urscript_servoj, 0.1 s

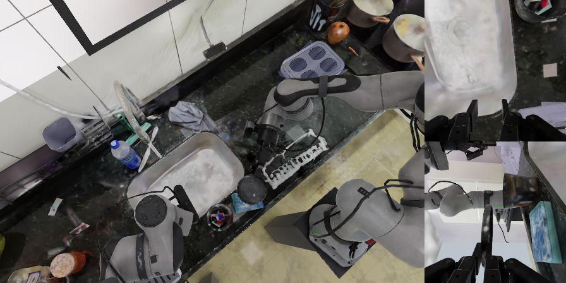R joints 99 -69 -122 -129 1 98 -39, 299 -196 124, -56 82 -3, 2 -3 -100, 10. L joints -1 -7 -24 -156 3 148 69, 364 154 115, 1 7 -100, -99 13 0, 35. Camera 254 44 1027, 25 -19 -95, -61 -80 0
servoj([1.7329, -1.2100, -2.1347, -2.2429, 0.0179, 1.7058, -0.6729]) # right
rq_move(227) # right
servoj([-0.0210, -0.1296, -0.4260, -2.7189, 0.0468, 2.5801, 1.1989]) # left
rq_move(154) # left

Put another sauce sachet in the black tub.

rq_move(255) # right
servoj([0.0337, -0.0776, -0.3821, -2.6913, 0.1051, 2.5924, 1.2444]) # left
rq_move(153) # left
